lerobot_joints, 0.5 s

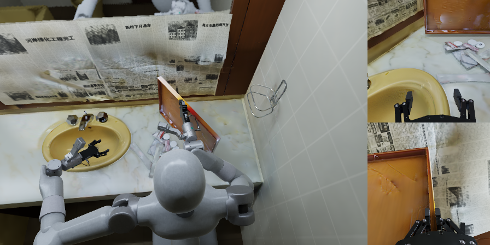R joints 29 16 -44 -124 -86 47 54, 510 -22 365, 98 16 -6, 8 -12 99, 9. L joints 41 74 -26 -81 -58 -7 -63, 380 423 166, 59 -68 -43, -76 -65 0, 71. Camera -104 1 1320, 46 -3 -89, -6 -100 0
{"right_j1.pos": 29.0, "right_j2.pos": 15.9, "right_j3.pos": -43.6, "right_j4.pos": -124.1, "right_j5.pos": -85.9, "right_j6.pos": 47.3, "right_j7.pos": 54.2, "right_grip.pos": 13, "left_j1.pos": 40.5, "left_j2.pos": 74.4, "left_j3.pos": -25.6, "left_j4.pos": -81.3, "left_j5.pos": -57.7, "left_j6.pos": -6.7, "left_j7.pos": -62.5, "left_grip.pos": 100}

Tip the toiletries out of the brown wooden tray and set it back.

{"right_j1.pos": 23.2, "right_j2.pos": 18.5, "right_j3.pos": -32.9, "right_j4.pos": -128.1, "right_j5.pos": -80.8, "right_j6.pos": 48.2, "right_j7.pos": 56.0, "right_grip.pos": 0, "left_j1.pos": 40.5, "left_j2.pos": 74.4, "left_j3.pos": -25.6, "left_j4.pos": -81.3, "left_j5.pos": -57.7, "left_j6.pos": -6.7, "left_j7.pos": -62.5, "left_grip.pos": 100}
